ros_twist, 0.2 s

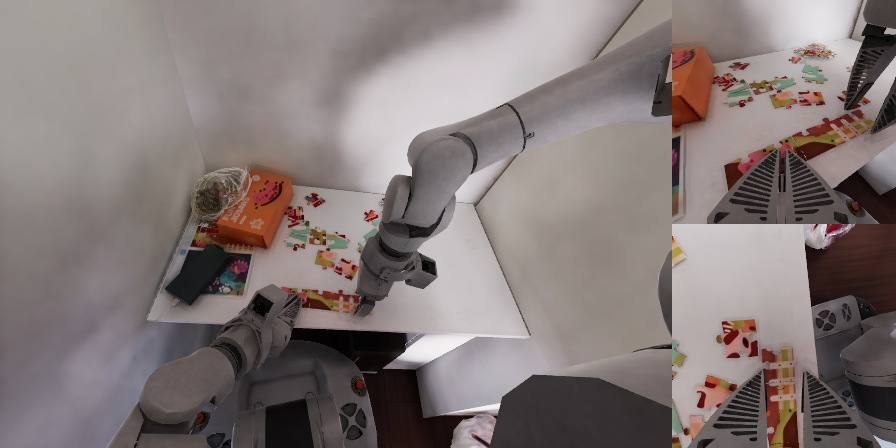R 272 -181 33, -1 4 -100, -95 33 2, 48. L 302 -35 18, 59 -50 -64, -65 -76 0, 5. Base. Head -14 52. Camera 53 9 625, 59 -23 -77, -19 -97 15

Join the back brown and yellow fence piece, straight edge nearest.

right_twist: {linear: {x: 0.023, y: 0.084, z: 0.010}, angular: {x: 0.29, y: 0.01, z: -0.90}}
right_gripper: {position: 0.047}
left_twist: {linear: {x: 0.000, y: 0.000, z: 0.000}, angular: {x: 0.00, y: 0.00, z: 0.00}}
left_gripper: {position: 0.006}
cmd_vel: {linear: {x: 0.000, y: 0.000}, angular: {z: 0.00}}
head: {pan: 0.00, tilt: 0.00}
